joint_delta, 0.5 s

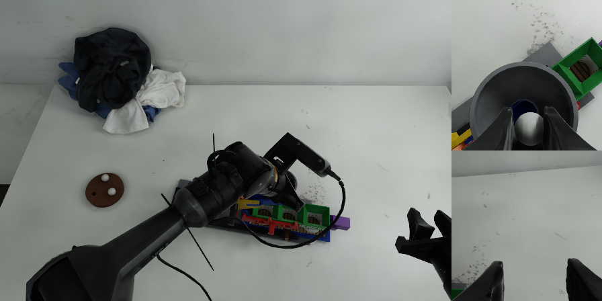R joints -8 31 -29 2 26 -3, 234 -324 262, 90 -12 -42, -12 -99 2, 36. L joints -49 108 -103 0 56 -2, 329 -87 209, 36 -39 -85, -74 -68 -1, 18. Camera 18 25 774, 57 0 -82, 0 -100 0

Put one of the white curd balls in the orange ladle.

R500500500500500500501 L498497490495482505487
